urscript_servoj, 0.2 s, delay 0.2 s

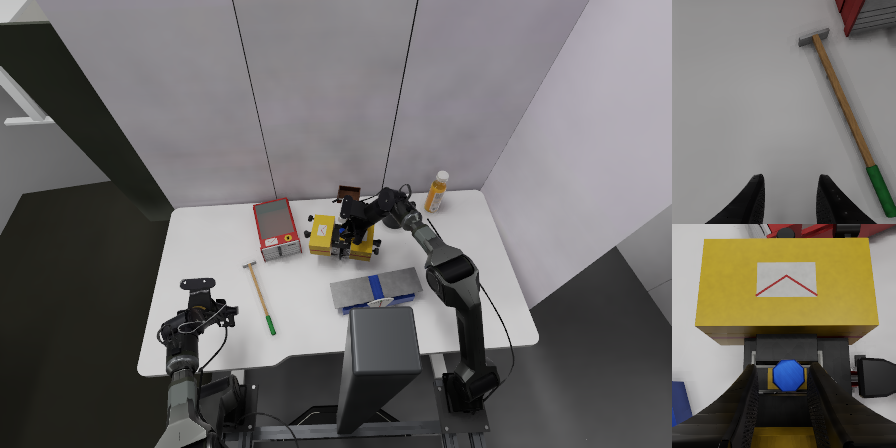R joints 22 130 -112 32 62 -70, 448 -20 157, 9 58 -81, 98 -18 -1, 28. L joints 16 51 -30 -13 43 24, 214 337 176, 52 0 -86, 1 -100 1, 29. Camera -127 34 1072, 55 -3 -84, -5 -100 0
servoj([0.3915, 2.2616, -1.9508, 0.5633, 1.0853, -1.2209]) # right
rq_move(184) # right
servoj([0.2869, 0.8905, -0.5192, -0.2321, 0.7531, 0.4129]) # left
rq_move(182) # left

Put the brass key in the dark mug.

servoj([0.3991, 2.2768, -1.9274, 0.5713, 1.0366, -1.2316]) # right
rq_move(183) # right
rq_move(180) # left
